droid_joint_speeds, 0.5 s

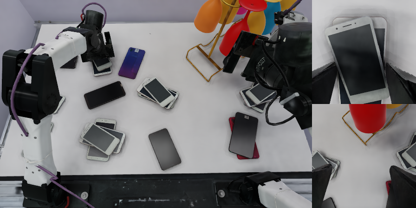R joints 13 62 66 -37 12 21, 316 -250 271, 85 -2 -53, -14 -97 -18, 90. L joints -10 134 104 -28 -15 -20, 538 227 21, 55 15 -82, 24 -97 -2, 77. Camera -5 -6 704, 42 -1 -91, -1 -100 1

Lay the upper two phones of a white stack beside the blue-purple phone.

[0.00, 0.00, 0.00, 0.00, 0.00, 0.00, 0.00, 0.00, 0.00, 0.01, -0.01, 0.00, -0.01, 0.54]
